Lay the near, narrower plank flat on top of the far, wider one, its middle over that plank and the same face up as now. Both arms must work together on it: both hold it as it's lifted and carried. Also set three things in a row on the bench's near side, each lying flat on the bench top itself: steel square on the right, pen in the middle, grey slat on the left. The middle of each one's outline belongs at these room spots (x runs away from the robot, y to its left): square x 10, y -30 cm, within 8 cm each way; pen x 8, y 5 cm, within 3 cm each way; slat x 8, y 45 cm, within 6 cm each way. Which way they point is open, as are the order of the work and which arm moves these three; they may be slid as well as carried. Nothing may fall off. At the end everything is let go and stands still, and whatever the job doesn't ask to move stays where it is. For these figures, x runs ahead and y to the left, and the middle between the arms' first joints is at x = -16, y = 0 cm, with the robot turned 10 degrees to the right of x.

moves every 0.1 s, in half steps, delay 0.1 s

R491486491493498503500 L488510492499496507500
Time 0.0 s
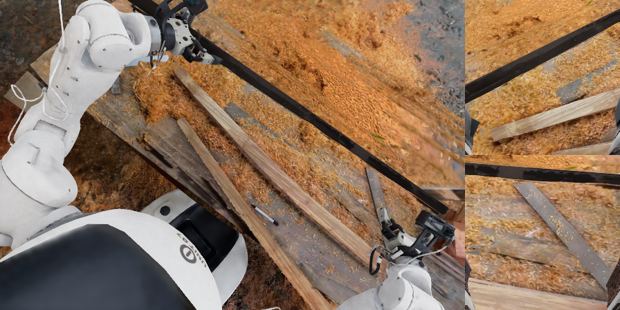C579 R614689242542562566583502445121e524673161 L487645353574556536541504409120e383654296

R482474480486494509500 L477520484496492515500
R482456475484492508500 L469526477497490521500e457458518
R479454470480494509500 L466530474496490524500e447442523
R479450468480494509500e553466467 L461536474496490529500
R478448471480492509500e565450445 L461536474495490527500
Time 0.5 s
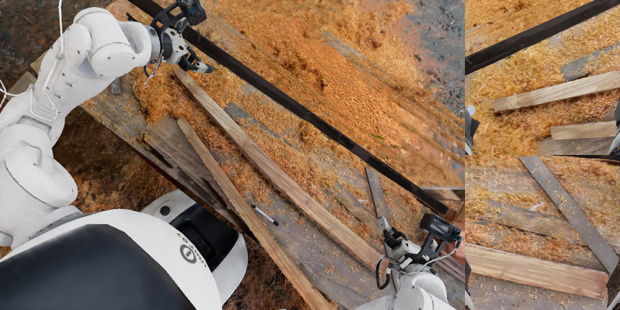C579 R609683236532574559586503449121e530669159 L479651349561569540549507413120e377647299

R477454464475490507500 L463534473497490526500e468442521
R479456468477490506500 L466532474496490524500e464430528
R491474476483494501500e555422433 L476522482499496516500
R492478477486496502500e540432453 L480520485498496514500
R484478481485494505500 L477520484496494515500e486442522
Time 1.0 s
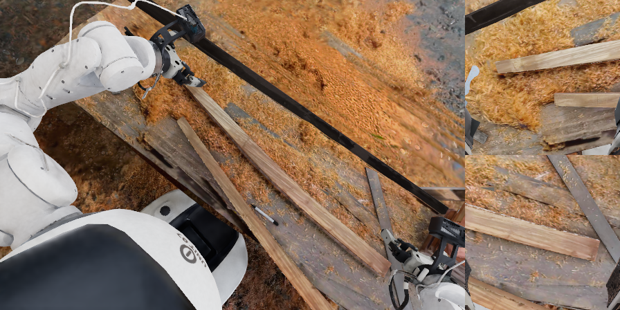C579 R603673229523585548589501455121e546653143 L471659344544580541554513417120e371636304

R491474480486496502500 L482516484498496514500e483430525
R493482485492498502500 L482514491500496513500
R494486487492498502500 L487512491498498510500
R493488490492498502500e517456483 L490508492499498507500e492454512
R496488491494498501500 L492506493e491442513
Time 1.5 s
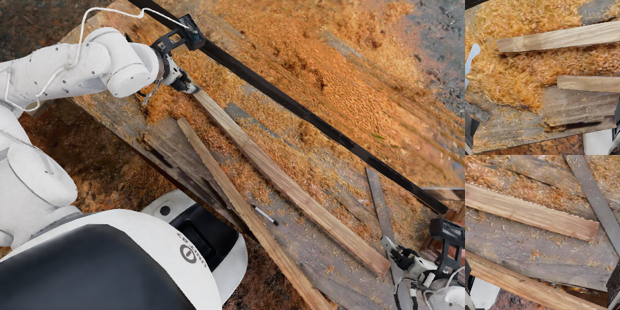C579 R600668225519590540590500457121e552641137 L467663341534585541556517419120e369625308

R497490493494498501500 L489508494501500506500
R495492494 L490508493499498507500
R496490491496498500500 L492508493499498507500e501454513
R495492494495498503500e508466490 L494506496e501450511
R498494496e507474492 L495504498
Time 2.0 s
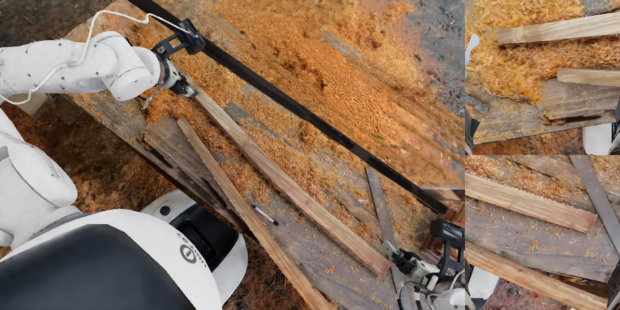C579 R599666224517591537591500459121e554635135 L465665339529587541557518420120e368615310

R503496497
R502500499
hold
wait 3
R490516487498492501500 L505514487498512501500e495512494
R479532474495482503500 L511530471497524499500e488528484
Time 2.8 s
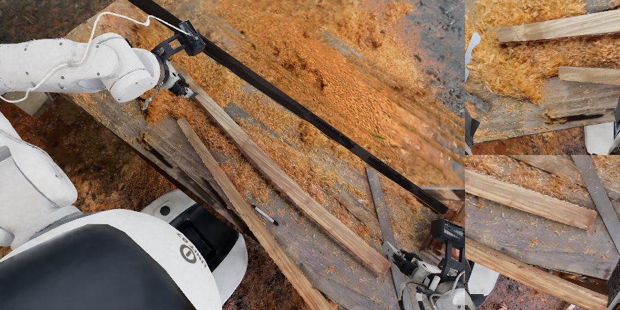C579 R599666223516592536592500460121e555631133 L465665339529587540555519419120e367612310

R471546461490478502500 L513546457495532498494
R469548457490476502500e486462456 L513552452495536498494
R466550454488474503495e487456458 L512554450495536498493
R468552451487476501495 L512554450493536499500
R468550455489476501495 L510554451493536499495
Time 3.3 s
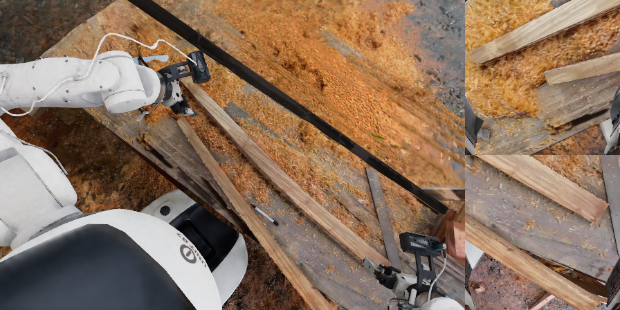C579 R592676215508594532598499478120e552625126 L469675329540587529531517406114e364620305

R466552454487474501500 L509554454493534499500
R466552454487474501500 L509556452494534501495
R466552456489474501500 L509554454494536501500
R466552454489474501500 L509554454495538503495
R466552454487474501500 L509554458496536502500e518494520
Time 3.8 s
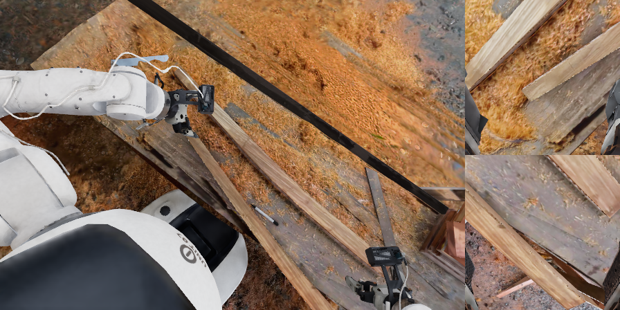C579 R584689203501597524600498504115e548620119 L473689314549587507494511401106e363620304

R464552455487474500494 L511552457496536502495
R465552457488474499494 L513552457494536501500
R464552455488474499495 L517550455494536501495
R463552453488474499500 L517550455496536500500
R464550455490474498500 L517550455496536500495
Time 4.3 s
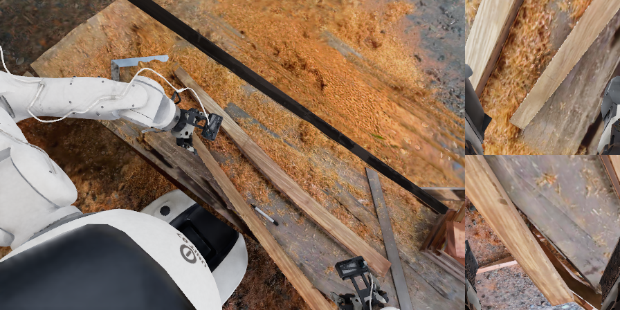C579 R576702193498599514596498528109e546616116 L476702302547587487461507408099e368628306

R464550455490474498500 L516550453494536501500
R463552453488474499500 L517550455495536503495
R462550456490476498500 L517548457495536503500
R474530472494486501500 L512530474496520502500
R477526475494488501494 L510526478498516501500
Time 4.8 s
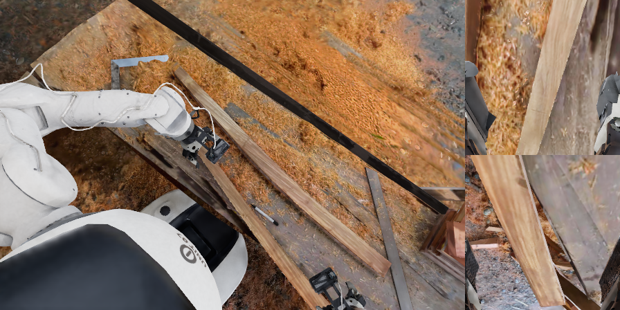C579 R569713183499600506588498548109e545613114 L479713290539587469434503425093e376642304

R482528475494484496494 L507528477498522501500e528510513
R475528474495484498500 L507528472496520502500e530504517
R481520482497490499500 L505522487499514503500
R486516484497492499500 L505518487499512503494
R490514487497492499500 L505516487498510501494
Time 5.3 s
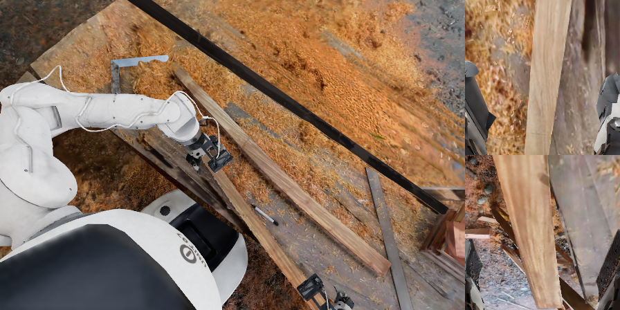C579 R565719178501600502582498557104e545613114 L481719285533587462423501436092e382644306

R490512487497494499500 L504514489500510500500e518488520
R489510490498496501500 L503512492500508500500e519480526
R491510491498496501500 L499512498501508502500
R494510492497494499500 L500512496501506502500
R491510491497494499500 L503512492501506502500
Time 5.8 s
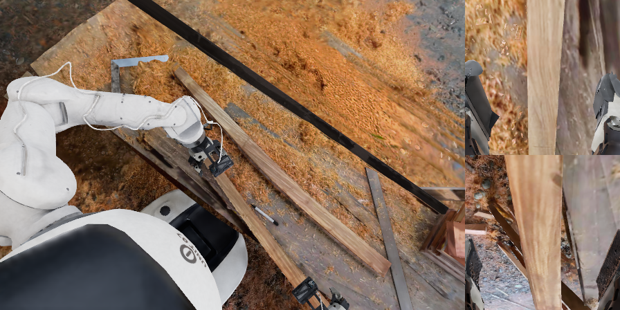C579 R563722176502600501579498561104e544613114 L481722282530586459419500442087e386643309

R490508493 L503508492499506503500e517488518
R494504496 L501506497e513484518
L498504505
L497502503
L499502503
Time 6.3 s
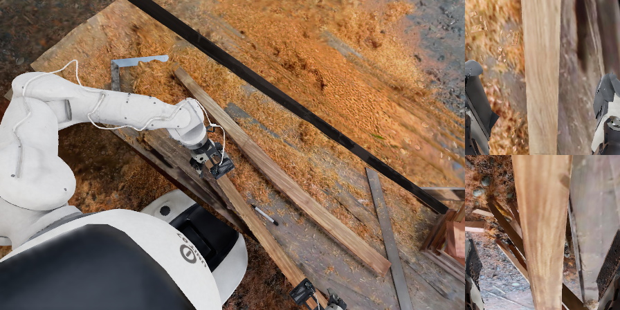C579 R562723175502600500578499563104e544613114 L482723281527586458417499444087e388643310

hold
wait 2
R498520501500500500492 L498522501500500500494
R499540503500500500492 L500540500500500500493
R498556501500500500490 L497556497498500501490
R498560501500500500494 L497562497500500500494e519508502
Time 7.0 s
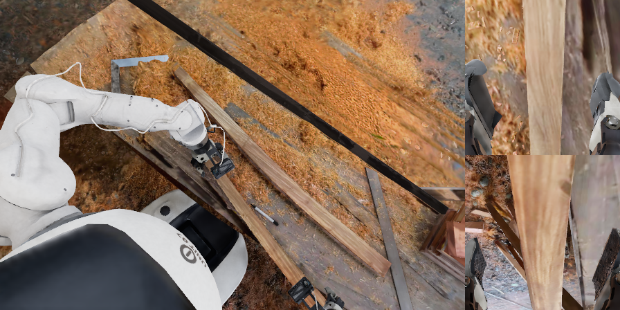C579 R563728175502600500577498563096e545616114 L482728282528586458417500444080e389644310

R497554499499500503495 L494556496e520502506
R497546499 L496546500
R499532498 L500532500
R497524499 L498522501
R499512503500500500460 L498512501498500501460e510494508
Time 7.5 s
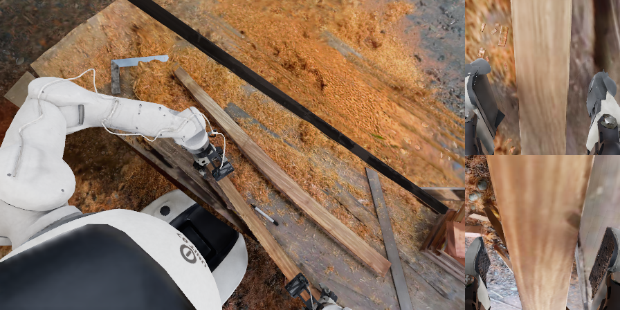C579 R562739175502600500577499563090e545625117 L482739281528587458417500444076e393646309

R498504501500500500460 L497506499499500503460e509492509
R500500500500500500460 L499502503501500502460
R500500500500500500460 L501500502502500499460
R500500500500500500460 L502500504502500499460
R500500500500500500460 L502500504500500500460
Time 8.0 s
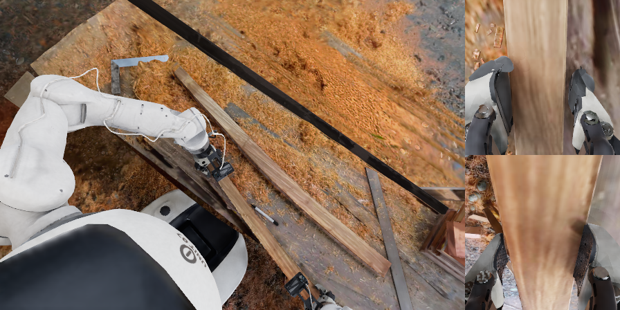C579 R562740175502600500577499563060e545626117 L482740281527586458417499444044e394645311

R494482507 L495482509
R491464513 L490464516
R487442524 L488440527
R488426530 L488426532
R490434527 L489434529e478444524
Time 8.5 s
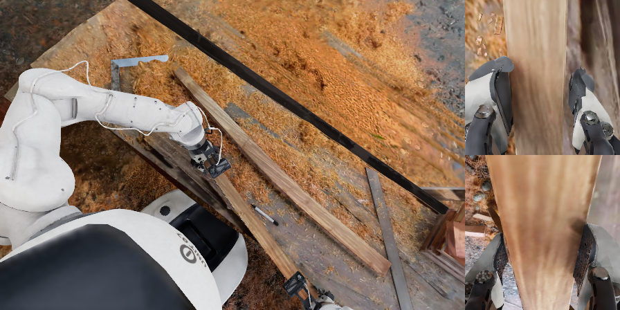C579 R559732177501600499578500563060e545622116 L478732283526586457417498445044e391641312

R493446523 L494446525e483450521
R497470512 L499470516
R503488505 L502488510
L502498504
L502498504
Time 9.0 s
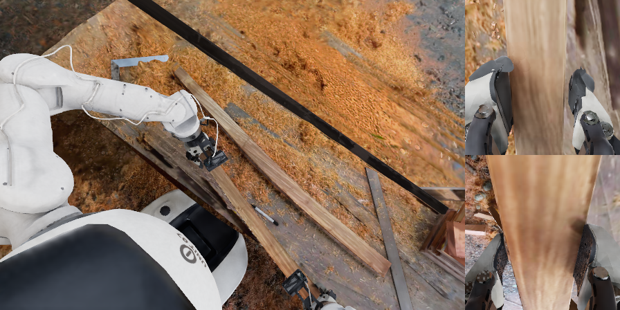C579 R557724181501600500578499563060e545619116 L477724286527586457417499445044e388633316

L502498504
L502498504
L502498504
L502498504
L502498504
L502500504
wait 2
R505500520 L502500519
R507498539 L501498535502498499490
R512498558502498499490 L503498554502496499490
R512500569502496499490 L502498561
R515500575 L502498565500494500490
R516498577500496500490 L502498565e511478515
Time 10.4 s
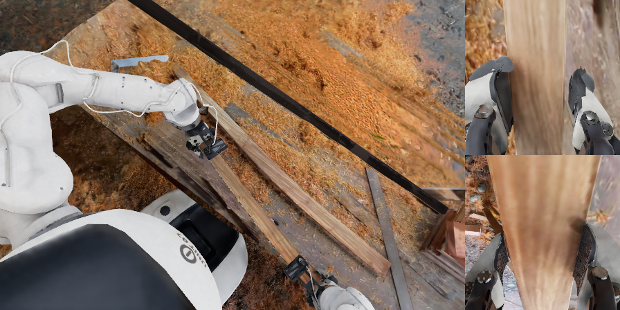C579 R560723192502600499576499565060e547630121 L477723296528586458418499443044e388632317

R515498575 L503498567503494501490e514478516
R514498577503498501490 L502498570
R510500575503496501490 L500500566503496501490
R510498575e526516565 L499502564
R512498574501496502490e529506568 L500500566500496500490
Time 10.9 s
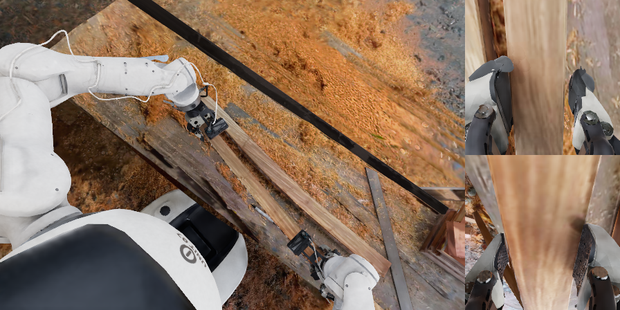C579 R563723210502600500574499567059e550642135 L478723312529586459420499441044e391629319

R515496575 L501500564500494500490e522482514
R515496575501496497490 L501500564e525480517
R510498575 L500498566503496501490
R512500574500496500490e520492572 L499500564
R512500574e524482575 L499502564501496502490
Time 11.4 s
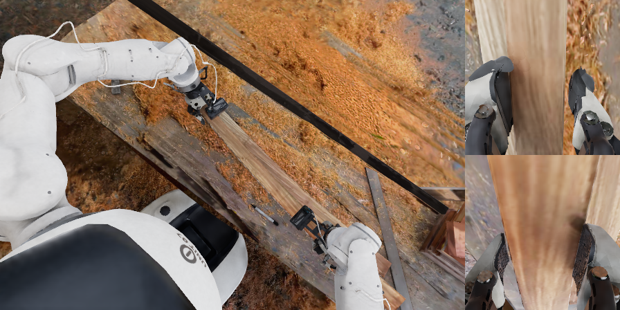C579 R567722228502600500572498569059e554646151 L478722327531586460421500438044e397627322

R514508568500496500490 L500510562501496502490
R512518565 L500520557501496502490
R505528544 L498530538
R503530525e507488534 L495532522
R498524510e512478521 L495526509e524494504
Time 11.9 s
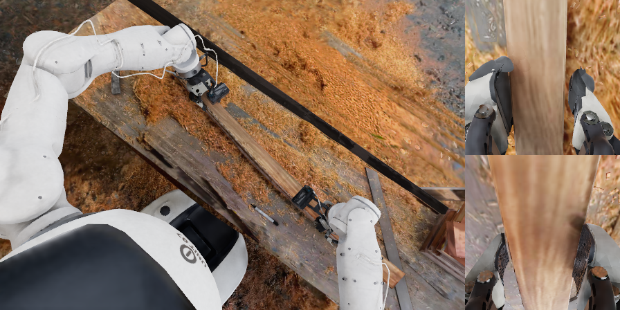C579 R569726242502600500571499571058e556645166 L478726339532586461423499436044e405626323

R502514504 L497520503e520488506
R499506503500498500533 L496508506501498502531
R498502501500498500533 L495504504501498502531
R496500502500500500528e511478506 L496500500501500502527
R496500502500502500509e512474508 L498500496500500500508
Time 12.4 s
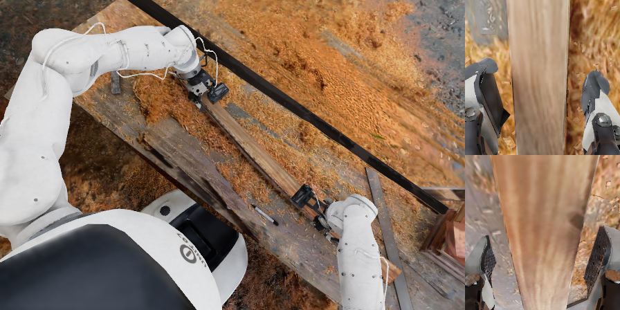C579 R569729243502600500570499572085e558642168 L478729341532587462424500435070e408625324

R503468501 L499470494e493468510
R501440502 L497442495e484450512
R500426504 L497428497
R501424506 L497428495
R501454506e514460498 L499458494
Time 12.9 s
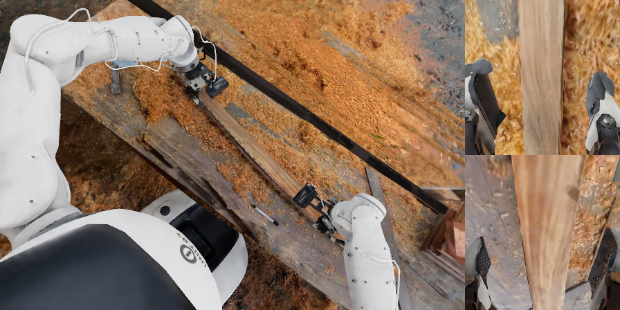C579 R569717242502600499570499572089e561635168 L478717341532587462424500435074e404618326

R501484506e510472502 L502486495
L498502492
L497504493
R498504501 L497504493
R498504501 L497504493
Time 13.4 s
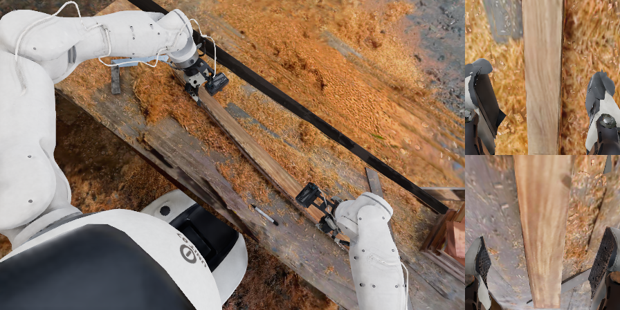C579 R570713243502600500570498572089e563631167 L478713341533587462424501435074e402615326

L497504493
L497504493
L497504495
L496502495
L497502497
L497504497
L498504496
L498504496
L498504496
L498504496
L498504496
L497502497
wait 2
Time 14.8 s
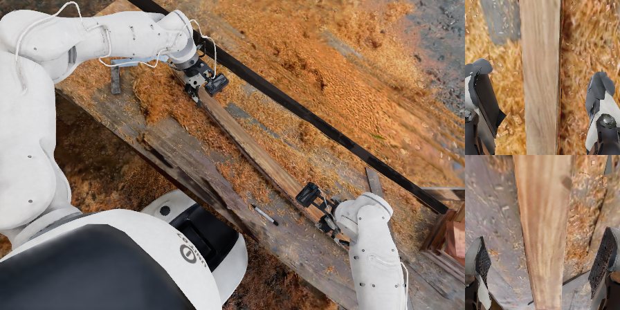C579 R570713243502600500570499571089e563631167 L478713340532587462424500435074e402615326

hold
R521502497505504496492 L483500501501490502500
R542506491509508491492 L468500506502478504500
R561506485510514489483 L454500510502472504500
R567508487512514488487 L453498508503470503500
R571508487513514485481e501492473 L449498508503468503500
R571508482511516486488e502492475 L450498506502468504500
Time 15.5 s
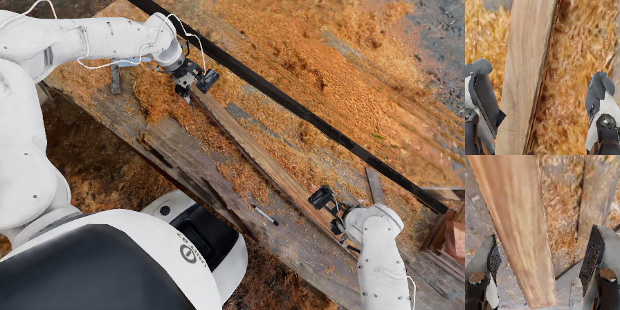C579 R582715241511599508576486564070e562631162 L469714343537588472440500420074e391612323

R573506482510514484482 L446500507503466505500
R572508484510514484487 L449500508503466505500
R568510484511516486481 L449500508502468504500
R569508483510516484487 L449500508502468504500
R571508482508514485482 L449500508501468506500
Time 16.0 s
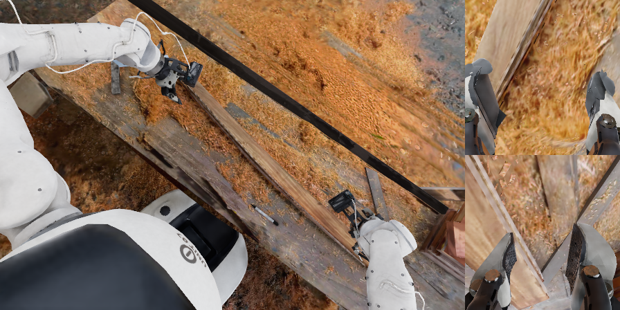C579 R600718238526595516580469551042e562631157 L457713347541590486468500405074e378608318

R570508485508514485487 L449502508501466506500
R572508484508516483482 L450502512500466504496
R569510483508514483488 L450502510500468504500
R568514484507512486486 L450502512500468504500
R566516485506512489491 L452504511498466505500
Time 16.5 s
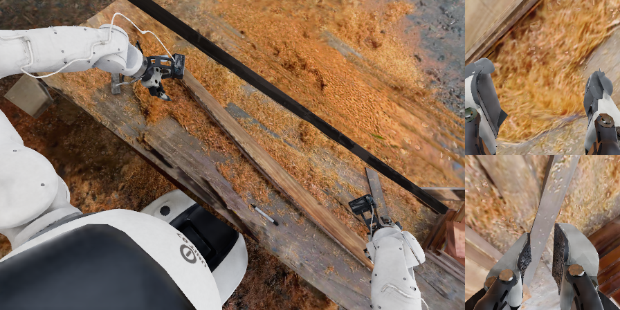C579 R617720234542589519580454538016e561633157 L444714350539592499498499400071e370604313

R566522485506510489492 L451506514499466507500
R564526486504508489500e492524521 L451506514501468506500
R559536484501506493493 L451506514500466504500
R553540486 L453506513498466505500
R551546485 L454506515498468505500
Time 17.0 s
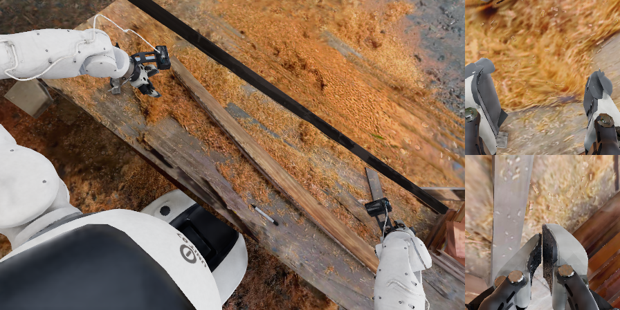C579 R633726232550584520578446531000e560637162 L432715355533594510530499404070e365602309

R551550485 L455506517498468505500
R531548490 L453508517498466505500
R514542491 L452508520498466505500
R503532497 L450508521495466504495
R502522495 L451508523497466503495
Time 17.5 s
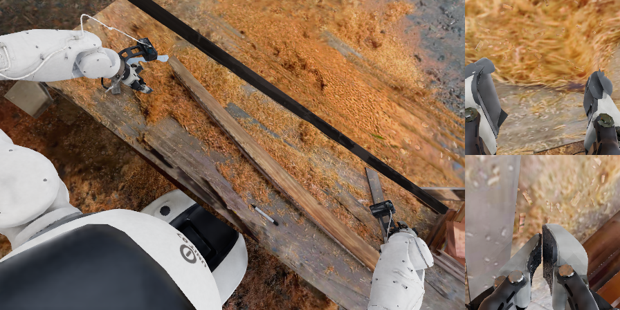C579 R641737230550584520579446530000e557642175 L420717359526595516557498418070e363600307

R483510506496498506500 L452508525498466505500
R465504514492492512500 L453510522498466505500
R453500526494488516500 L455510523497466503500
R454496524492488517500 L455512523495466504500
R447500524491488518500 L456510525495468504500
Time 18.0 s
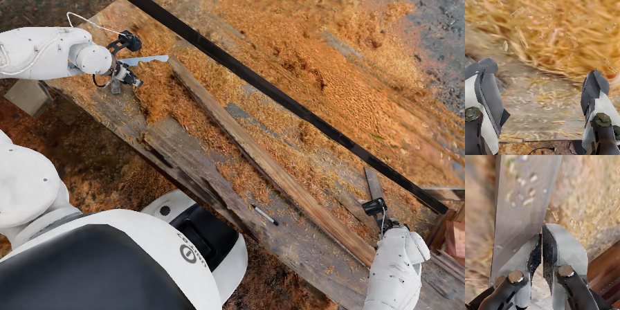C579 R635740232543588519581453536000e556642177 L410719364518596519578498437066e363600307

R445500528491488518500 L457510527497468503500
R443502529491486519500 L455512527497466503500
R443502529491486519500 L455514526495466504500
R444502526491488518500 L457514527495466504500
R444502526488488517500 L457512527496466502500
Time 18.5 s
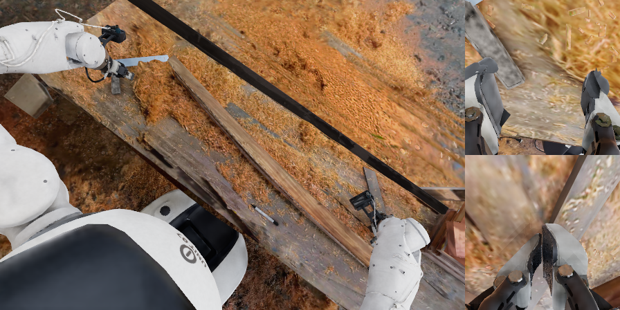C579 R621740238525596514583472549000e557641181 L398722371508598519594498467066e366602309

R461496520491490513500 L457512527496466502495
R473496517493492510500 L454514528495466503495
R485498509496494506500 L458514528495468503500
R488498508497496503500 L456514529497468503500
R495474504496498502514 L461512525496470502500
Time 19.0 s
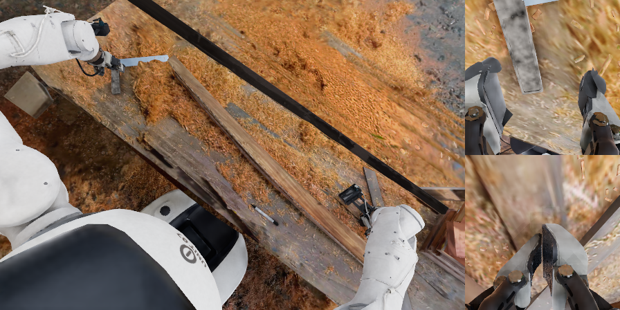C579 R612740243514599509581483556000e555640187 L388725377503599516600498497061e370605313

R501450506498500501506 L462512522496472502500
R492440510498500505529 L475506514499484503500
R477450508497500508525 L489502505
R474460510496498506518e515470491
R480468505496498506500e514468498
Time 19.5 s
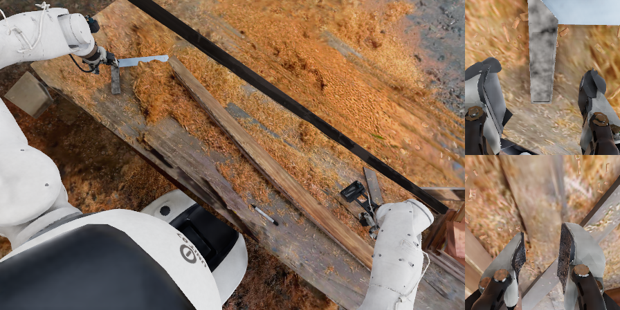C579 R608731244509599506582489557029e558636183 L382727380500599514599499513061e373607315

R491474500495498503525
R493480499496500502525
R487484501497498503515
R490486502
R495486503499500503500
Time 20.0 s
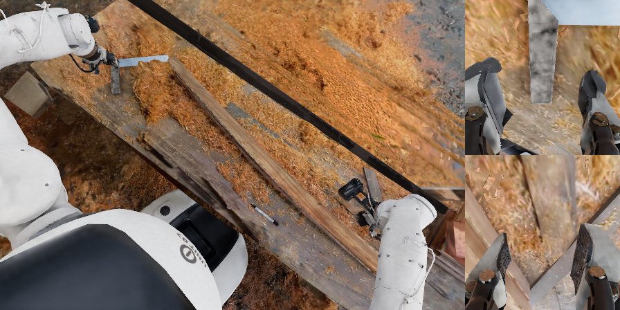C579 R604726244506600503581494558055e560632183 L382727380499599514599499513061e373608315

R494488501e507476506
R494486501499500503500e508472507
R498486496
R502492499
R500496500
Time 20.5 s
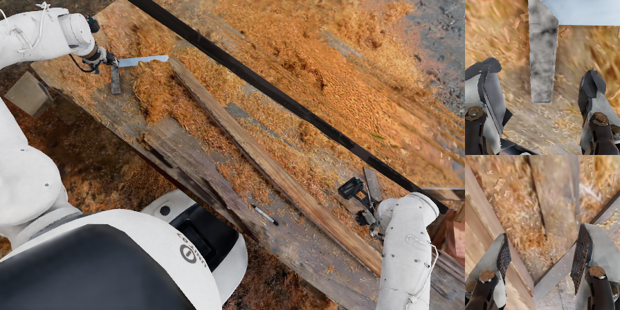C579 R602723245503600502582496558055e561628183 L382727380499599514599499513061e373608315

hold
hold
hold
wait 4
R520502491504506494493
R539504484508512488493
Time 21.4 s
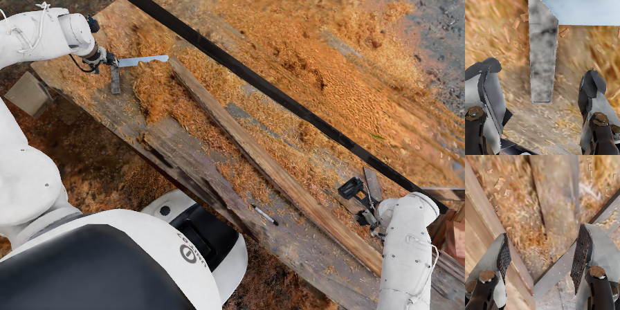C579 R603723245505600502582495557054e561628182 L382727380499599514599499513061e373608315

R552508474509516482484
R554508473513516481488
R556508469512516479482
R557508471512518479488
R554510473510518480482
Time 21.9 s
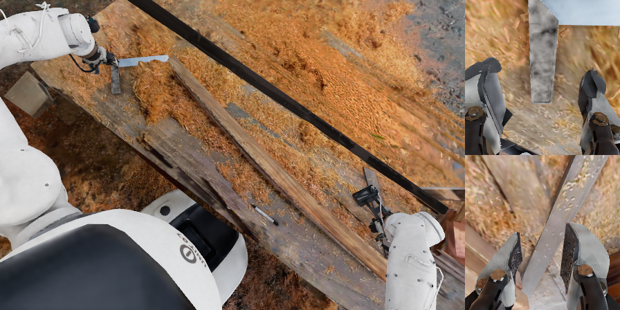C579 R617724239523597510587474543031e563629174 L382727380499599514599499513061e373608315

R555510472510518480488
R555512472510516478485
R556516469508516479490
R553524471506514484486
R551530472504512485492
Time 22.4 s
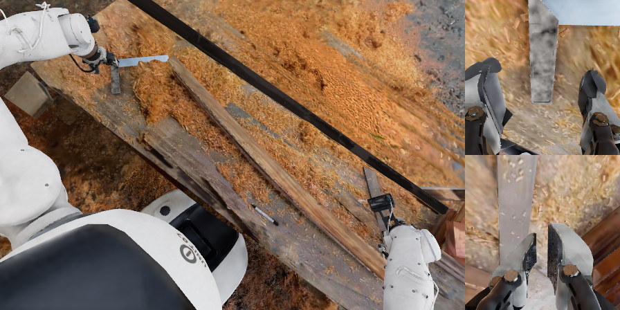C579 R632726232544589514585454527005e562632170 L382727380499599514599499513061e373608315

R541544479500506491500
R529558482
R516554486
R506544489
R500532496
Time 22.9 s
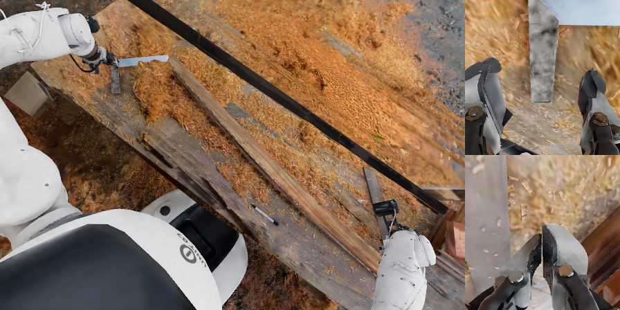C579 R641737228549586513583449522000e558639178 L382727380499599514599499513061e373608315

R499524498
R497512499
R497506499
R489502501499500507500
R478502501497500512500
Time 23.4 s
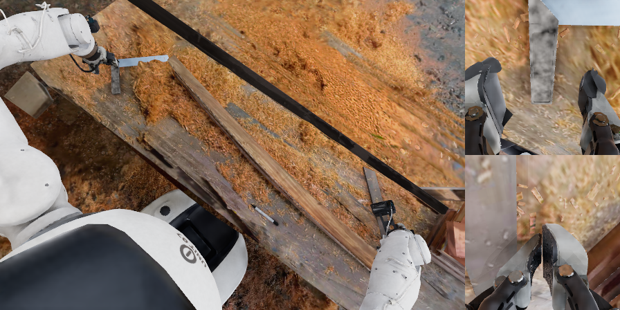C579 R640741227548587512584451523000e556642183 L382727380499599514599499513061e373608315

R474500506498498514500
R470500507496496515500
R469500510495490513500
R465502519497484512500
R462504522498482514500
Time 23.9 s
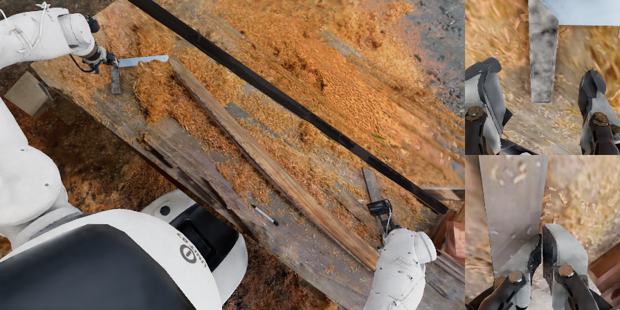C579 R635740228538592511588461528000e557640183 L382727380499599514599499513061e373608315

R459506526496482515500
R457508527494482511500
R457508527496482511500
R455508523497482512500
R455508521494484511500
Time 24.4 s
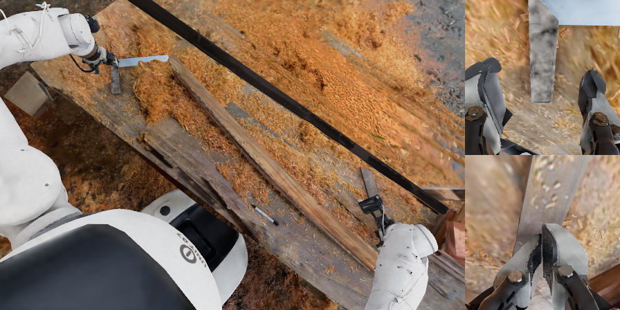C579 R628740233528595512586470541000e557638184 L382727380499599514599499513061e373608315

R453508522494484511500
R453510522494484511500
R456510518496486511500
R455510517496486511500
R468504513497490508500
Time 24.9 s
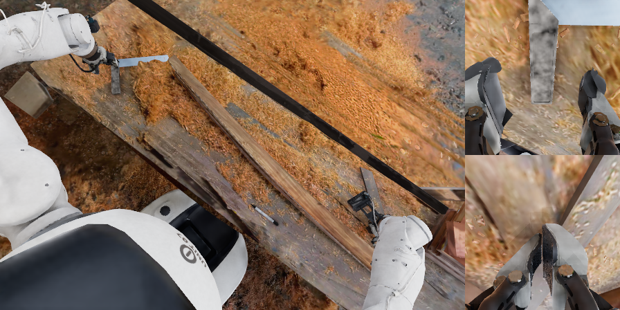C579 R619741237519598511582479553000e557637185 L382727380499599514599499513061e373608315

R478498510496492506500
R487468510497496503514
R495440513498498501507
R480436523498500505520
R458450528496498511515
